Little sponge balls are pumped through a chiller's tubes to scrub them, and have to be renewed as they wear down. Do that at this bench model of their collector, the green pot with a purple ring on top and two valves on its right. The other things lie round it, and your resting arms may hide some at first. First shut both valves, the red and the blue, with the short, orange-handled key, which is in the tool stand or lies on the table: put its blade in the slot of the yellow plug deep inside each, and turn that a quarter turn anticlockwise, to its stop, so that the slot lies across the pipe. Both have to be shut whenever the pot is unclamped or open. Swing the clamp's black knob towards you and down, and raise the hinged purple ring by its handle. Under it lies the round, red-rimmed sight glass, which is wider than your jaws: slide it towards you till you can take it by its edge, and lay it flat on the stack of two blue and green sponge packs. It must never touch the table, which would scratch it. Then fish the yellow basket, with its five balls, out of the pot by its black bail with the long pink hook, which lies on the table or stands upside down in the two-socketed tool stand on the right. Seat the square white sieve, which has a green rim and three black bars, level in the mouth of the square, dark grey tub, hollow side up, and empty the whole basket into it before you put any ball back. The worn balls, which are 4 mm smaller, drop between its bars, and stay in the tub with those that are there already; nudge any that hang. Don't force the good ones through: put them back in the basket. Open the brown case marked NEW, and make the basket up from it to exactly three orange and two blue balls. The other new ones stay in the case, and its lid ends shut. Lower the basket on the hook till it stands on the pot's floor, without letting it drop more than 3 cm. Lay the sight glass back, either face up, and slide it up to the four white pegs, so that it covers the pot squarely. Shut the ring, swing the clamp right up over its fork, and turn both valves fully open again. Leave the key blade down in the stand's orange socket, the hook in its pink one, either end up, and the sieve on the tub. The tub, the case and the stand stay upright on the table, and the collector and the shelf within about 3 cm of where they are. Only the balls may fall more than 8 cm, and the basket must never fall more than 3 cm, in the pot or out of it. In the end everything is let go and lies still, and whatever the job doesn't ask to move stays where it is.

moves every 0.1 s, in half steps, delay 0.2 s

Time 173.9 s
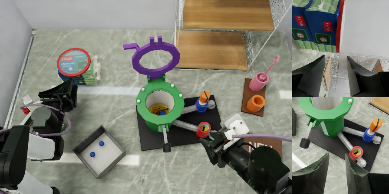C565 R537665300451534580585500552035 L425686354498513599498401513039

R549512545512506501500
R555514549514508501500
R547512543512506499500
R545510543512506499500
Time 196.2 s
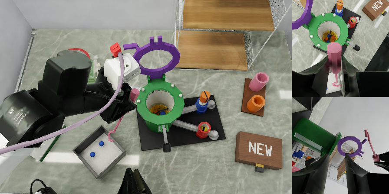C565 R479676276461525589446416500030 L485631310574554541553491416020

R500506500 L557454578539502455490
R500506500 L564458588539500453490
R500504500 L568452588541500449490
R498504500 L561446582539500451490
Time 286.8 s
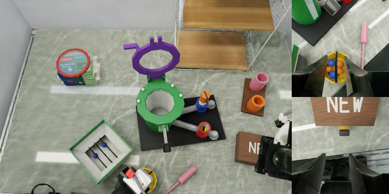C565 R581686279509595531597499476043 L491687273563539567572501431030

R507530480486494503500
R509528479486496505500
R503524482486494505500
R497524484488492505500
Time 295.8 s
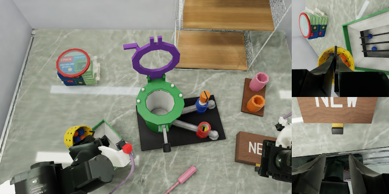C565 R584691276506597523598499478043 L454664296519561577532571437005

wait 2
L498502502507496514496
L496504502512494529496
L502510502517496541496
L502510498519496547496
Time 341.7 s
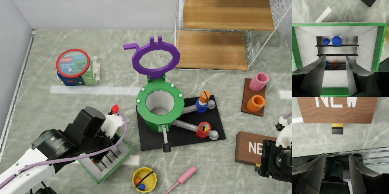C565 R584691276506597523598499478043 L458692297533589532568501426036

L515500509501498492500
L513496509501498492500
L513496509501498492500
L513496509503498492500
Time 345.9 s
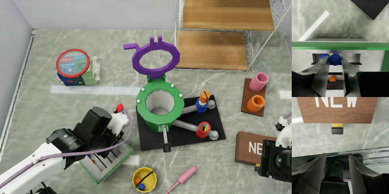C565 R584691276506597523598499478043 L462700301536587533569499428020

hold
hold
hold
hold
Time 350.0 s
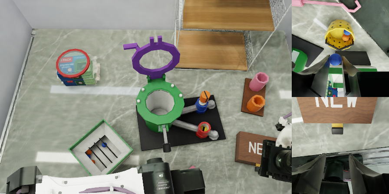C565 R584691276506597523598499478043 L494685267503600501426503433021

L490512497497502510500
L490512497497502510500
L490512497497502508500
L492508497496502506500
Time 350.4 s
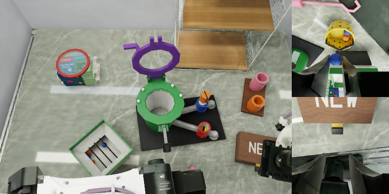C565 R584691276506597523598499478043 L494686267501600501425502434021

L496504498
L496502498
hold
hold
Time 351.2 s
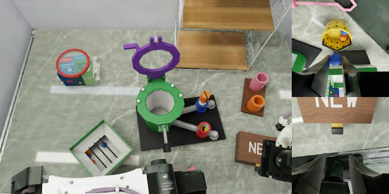C565 R584691276506597523598499478043 L493687267498600500424499435021

hold
L508518501502498496500
L516534505501498492500
L514550505502498494500
L506556506
L504550504
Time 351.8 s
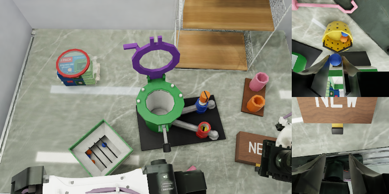C565 R584691276506597523598499478043 L494688267500600500424500435021

L504544504
L506538506
L506534506
L502532504502498500500
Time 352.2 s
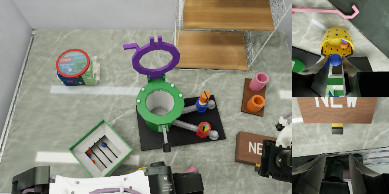C565 R584691276506597523598499478043 L493694267500600500424500435021

L498532504
L494532504502498502500
L492530503
L494524504
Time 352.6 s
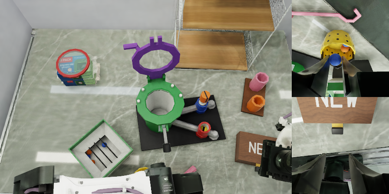C565 R584691276506597523598499478043 L494697267500600500424500435021

L498518504
L500514504502498500514
L498514504502498502510
L498514504502498502507
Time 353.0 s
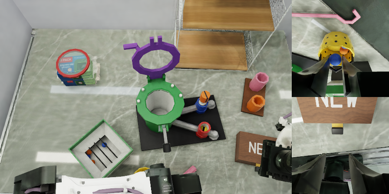C565 R584691276506597523598499478043 L493699267500600500424499435022

L498512504
L498510504
L498506504
L498504504
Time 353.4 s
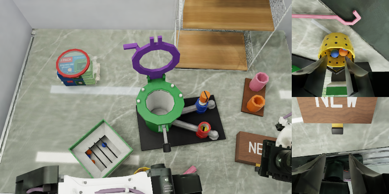C565 R584691276506597523598499478043 L493700267499600500424499435031

L498502504
hold
hold
hold
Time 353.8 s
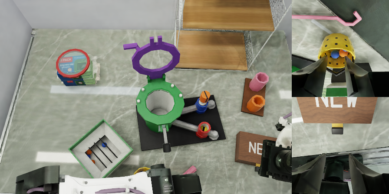C565 R584691276506597523598499478043 L493700267499600500424499435031

hold
hold
R503524516504500498500
R506542528508500497500
R506550532508500497500
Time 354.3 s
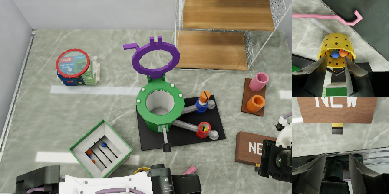C565 R584691276506597523598499478043 L493701267499600501424500435031

R506552530508502497500
R506544532508502497500
R504538526506502498500
R501534522
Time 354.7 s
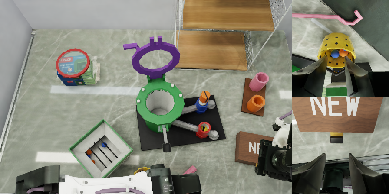C565 R584697278507597524598499478043 L493701267499600501424500435031

R501530518
R501528514
R501522510
R500520506500500500500
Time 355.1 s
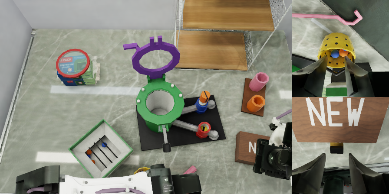C565 R585702280507597525597499478043 L493701267499600501424500435031

R498520502
R498524498496500500500
R496524496
R498518498
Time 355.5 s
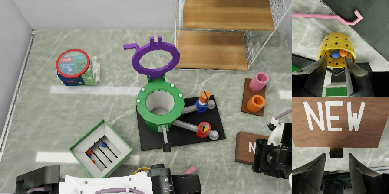C565 R585704281507597525597499478043 L493701267499600501424500435031

R498512500
R500508500500502500495
R498506500500502500495
R498506500498500500495
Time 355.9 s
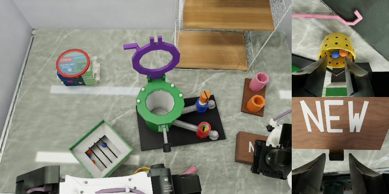C565 R585706280506597524598499478043 L493701267499600501424500435031

R498508500498500500495
R498506498498500500495
R500504498500502500495
R500502500500502500495
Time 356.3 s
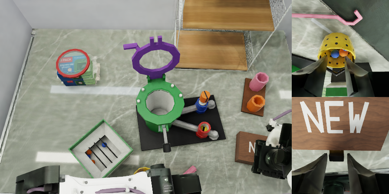C565 R584707281506597524598499478036 L493701267499600501424500435031

R500500500500500500495
R500498502502500500495
R500498500500500500495
R500498500500500500495
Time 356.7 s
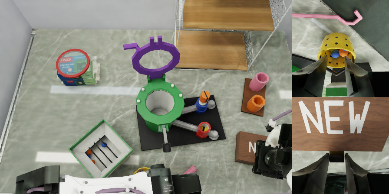C565 R584707280506597523597499477029 L493701267499600501424500435031

R500498500500500500495
R502498500500500500495
R502498500500500500495
R500500500500500500495
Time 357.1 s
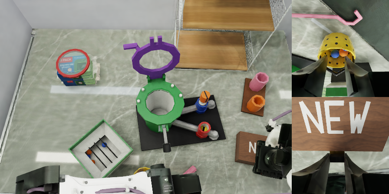C565 R584707280506597524597500477026 L493701267499600501424500435031

R500500500500498500508
hold
hold
hold
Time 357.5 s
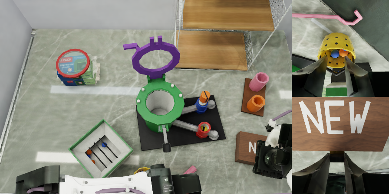C565 R584707280506597524597500477026 L493701267499600501424500435031

R498474498496500500500
R498448498492500503500
R501424512494500500500
R506410528
R509416542498500500500
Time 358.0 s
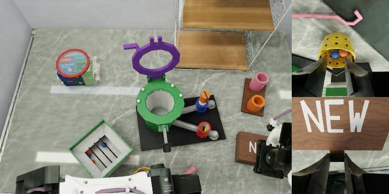C565 R585702281506597523597499477026 L493701267499600501424500435031

R511420551
R514428563
R515432573504502500500
R517442583506502500500
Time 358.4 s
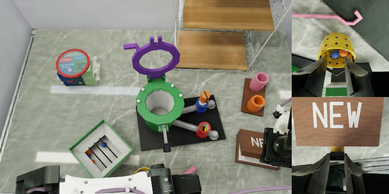C565 R586692287506598521598499478026 L493701267499600501424500435031

R520450591508502497500
R522460599510502497500
R523468601510502497500
R517478581510502497500
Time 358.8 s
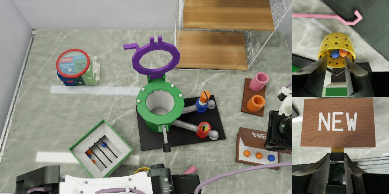C565 R589684298505598520598499479026 L493701267499600501424499435031

R517488575510502497500
R514494567510502497500
R515496569508502499500
R514498563508502497500
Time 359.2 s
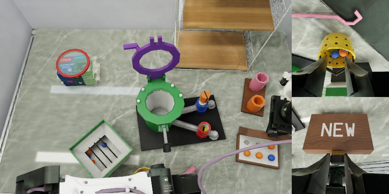C565 R591682306506598520598499479026 L493701267499600501424499435031

R514502557508502497500
R511502547508502497500
R511504543508502499500
R508504538506502500500
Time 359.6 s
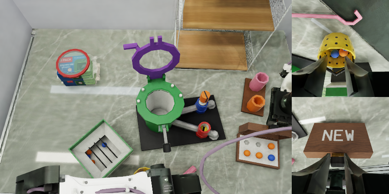C565 R592682313506598521598499478026 L493701267499600501424499435031

R508504536
R506506536
R508508536
R508506532
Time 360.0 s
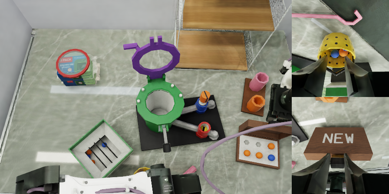C565 R593682316506597522598499478026 L493701267499600501424499435031

R506506526
R503504518
R503504516
R503502514
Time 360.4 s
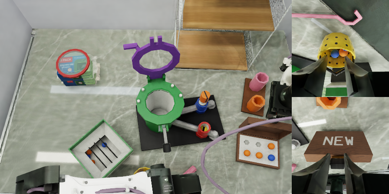C565 R593683318506597523598499478026 L493701267499600501424499435031

R503502514
R503502512
R503502508
hold
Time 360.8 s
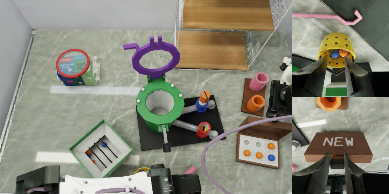C565 R593683319506597523597499478026 L493701267499600501424499435031

hold
hold
hold
R500500498500500500530 L492470499498500504500
R500498500500500500530 L484442497498500506500
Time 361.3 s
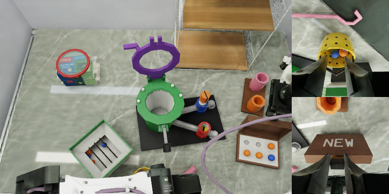C565 R594683320506597524597499478026 L493701267499600501424499435031

R500498500500500500523 L486440497498500506500
R500498496 L504422500500498494500
R499498492498500500500 L512410503499494486500
R497498490 L520400505501492478500
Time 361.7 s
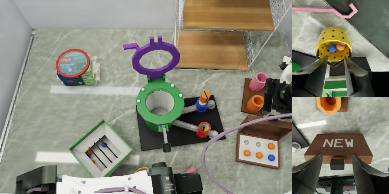C565 R594683320506597524597499478055 L491696267495600500424496435031

R495490484494500500500 L507412510500478472500
R494482476492500503500 L485434511498466470500
R492454470492500503500 L467456512496458472500
R492426466 L463472512496456474500
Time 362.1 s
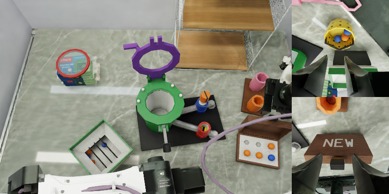C565 R594683320506597523597499478055 L493685269504600501428503431031

R490420469 L478484507496464476500
R488414467500492500500 L487486509498462474500
R486414463500486498500 L487484513498458470500
R481436459498470498500 L481480517498452466500
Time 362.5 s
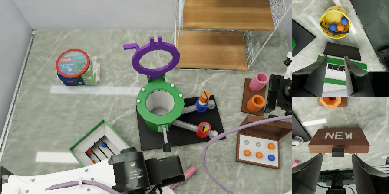C565 R593675319506597522597499478055 L485680271511599501443508418031

R477458455496456496500 L479474519500450462500
R473486450492444495495 L483472519499450460500
R471500450490440495495 L485476519500450462500
R471508450490438495495 L487478519500448462500
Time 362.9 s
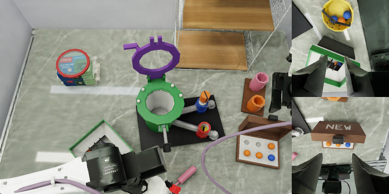C565 R592668317506597523599497487055 L479678273522598505463513408031

R473510450488436497495 L487478521500448462500
R473510454490436497495 L485478521500448462500
R473510456490434497495 L486474525500448462500
R471512456490434497495 L486474527502448462500
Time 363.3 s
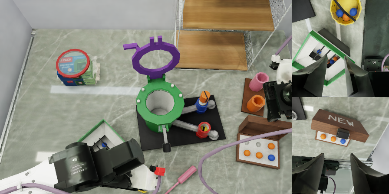C565 R589669312503598519599494514048 L472675275533594511489515402031

R473514458492434497495 L486476527502448462500
R473520458492436497495 L486476527502450462500
R473524460492436497495 L486476529502450462500
R474528464492436497495 L486474531504450462500
